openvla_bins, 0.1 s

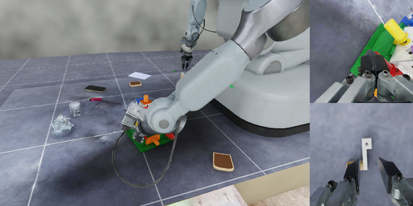R 247 -287 1607, -7 75 66, 93 -18 31, 27. L -84 131 785, -37 34 87, 35 -81 46, 0. Camera 584, 0 -88 -48

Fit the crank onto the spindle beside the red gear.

127 131 129 128 127 128 66 128 128 128 128 128 128 0
